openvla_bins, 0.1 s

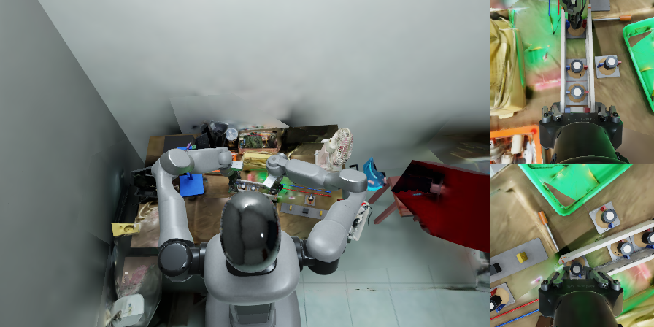R 151 156 1594, 2 50 87, -83 -48 29, 28. L -33 127 1626, 28 52 81, -20 85 -48, 65. Camera 1502, -2 -49 -87

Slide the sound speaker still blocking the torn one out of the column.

129 127 128 128 128 128 0 128 128 128 128 128 128 60
